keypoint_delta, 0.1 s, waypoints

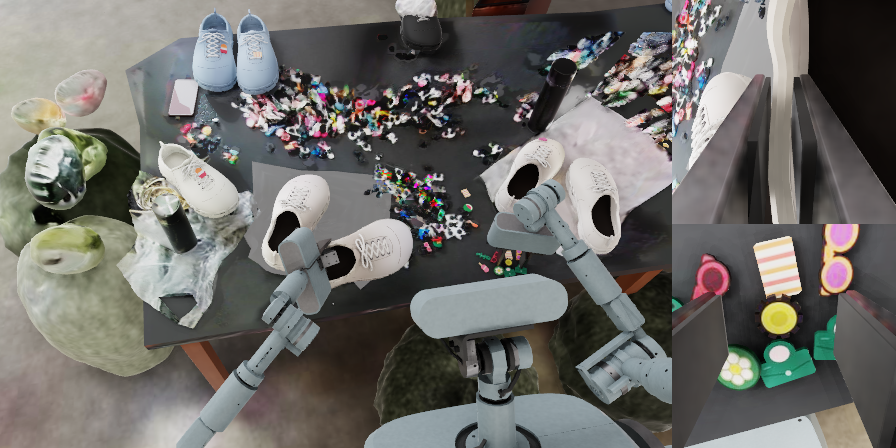R 427 1222 608, 1 100 1, 99 -1 -17, 47. L -24 1101 582, 27 62 74, 30 67 -68, 8. Camera 1244, 0 86 50, 100 0 0

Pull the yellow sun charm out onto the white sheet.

R501491499485500504510501500 L501499500496497505500507495
